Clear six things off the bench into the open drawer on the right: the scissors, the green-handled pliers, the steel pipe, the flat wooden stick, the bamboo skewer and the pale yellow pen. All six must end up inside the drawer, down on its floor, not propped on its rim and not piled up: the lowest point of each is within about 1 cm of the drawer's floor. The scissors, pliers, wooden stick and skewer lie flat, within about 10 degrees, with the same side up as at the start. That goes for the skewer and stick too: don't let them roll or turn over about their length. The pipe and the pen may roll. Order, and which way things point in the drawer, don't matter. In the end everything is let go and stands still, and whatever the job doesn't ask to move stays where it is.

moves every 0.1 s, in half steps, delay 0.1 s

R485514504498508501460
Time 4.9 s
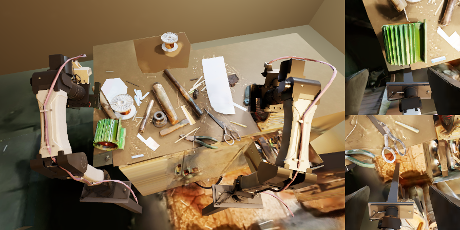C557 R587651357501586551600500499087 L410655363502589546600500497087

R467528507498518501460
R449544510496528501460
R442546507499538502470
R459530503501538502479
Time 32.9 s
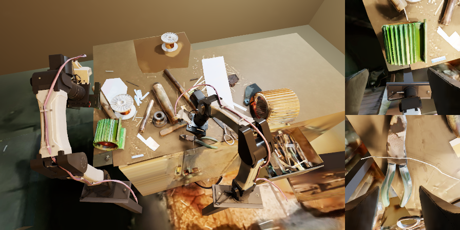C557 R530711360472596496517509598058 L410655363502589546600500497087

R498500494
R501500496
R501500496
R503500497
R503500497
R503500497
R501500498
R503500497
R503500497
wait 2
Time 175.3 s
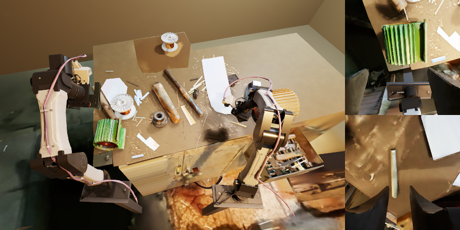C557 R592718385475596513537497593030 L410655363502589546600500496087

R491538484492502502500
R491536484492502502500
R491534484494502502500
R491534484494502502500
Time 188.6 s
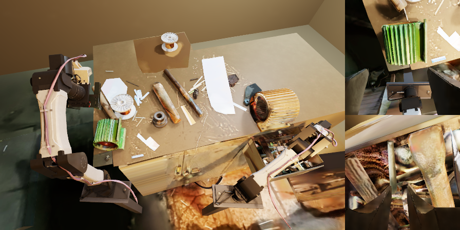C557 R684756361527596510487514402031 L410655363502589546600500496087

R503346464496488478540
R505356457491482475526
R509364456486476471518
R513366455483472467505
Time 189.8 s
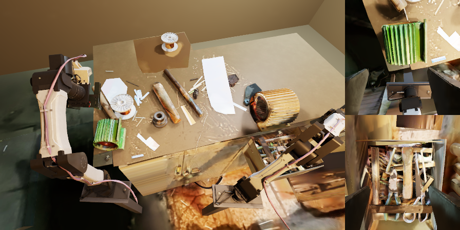C557 R688708353555582516523503403086 L410655363502589546600500496087

R499476480498502494500
R499476480498502494500
R500476484498502494500
R501478489
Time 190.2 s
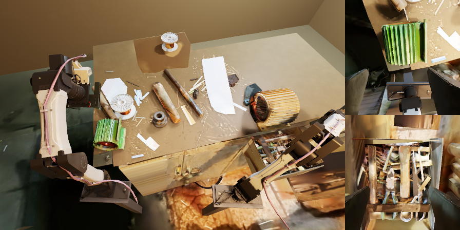C557 R688707351555582515523502403086 L410655363502589546600500496087

R501488496
hold
R499506498
R499506498
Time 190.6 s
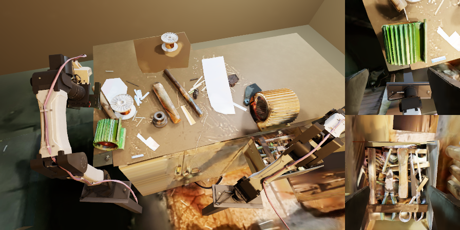C557 R688704351557581514523501403086 L410655363502589546600500496087

R500506500
R498504501
R498504501
R498504501
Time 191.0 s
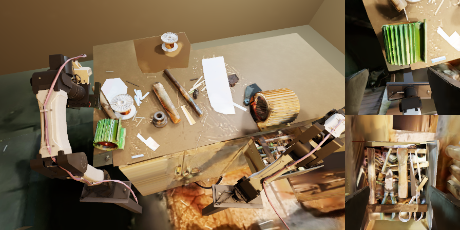C557 R688704350557581514523501403086 L410655363502589546600500496087

R498504501
R499504502
hold
hold
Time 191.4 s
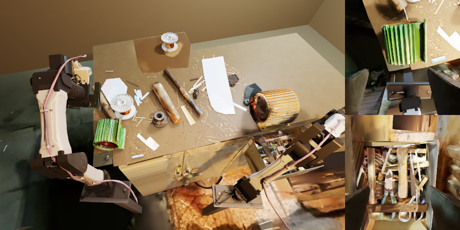C557 R688705350557581514523501403086 L410655363502589546600500496087

hold
hold
hold
hold
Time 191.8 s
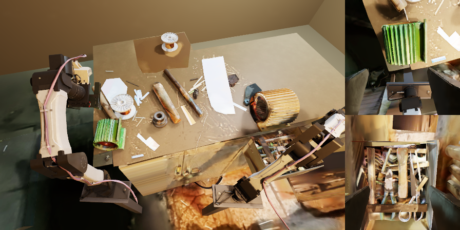C557 R688705350557581514523501403086 L410655363502589546600500496087

done
